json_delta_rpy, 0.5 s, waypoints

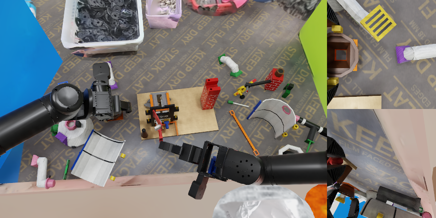R 396 1 34, 39 77 -51, -8 58 81, 12. L 518 183 47, 26 3 -97, 13 -99 0, 89. Camera 146 3 873, 42 0 -91, 0 -100 0

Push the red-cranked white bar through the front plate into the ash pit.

{"right": {"position": {"x": 12.0, "y": 2.0, "z": 2.0}, "rotation": {"roll": -0.1, "pitch": 0.0, "yaw": 0.1}, "grip": 0.00}, "left": {"position": {"x": -0.9, "y": 0.8, "z": -0.3}, "rotation": {"roll": -0.4, "pitch": -0.1, "yaw": -0.3}, "grip": 0.51}}
